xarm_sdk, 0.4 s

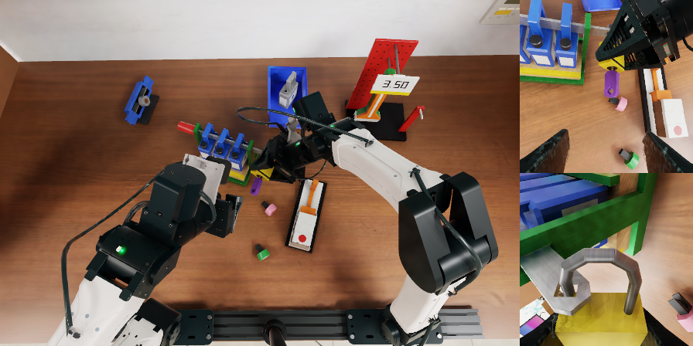R 340 36 105, -5 74 -67, -25 -66 -71, 44. L 239 106 208, 54 -39 -75, -36 -91 22, 53. Camera 56 36 790, 37 1 -93, -1 -100 -1
right.set_servo_cartesian([339.5, 35.7, 105.3, -133.6, 12.8, -7.9])
right.set_gripper_position(402)
left.set_servo_cartesian([239.3, 105.7, 208.0, 163.6, -39.0, -10.9])
left.set_gripper_position(485)

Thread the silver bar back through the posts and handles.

right.set_servo_cartesian([331.1, 39.8, 98.5, -133.5, 12.8, -7.9])
right.set_gripper_position(279)
left.set_servo_cartesian([239.2, 105.6, 208.0, 163.6, -39.1, -11.0])
left.set_gripper_position(492)
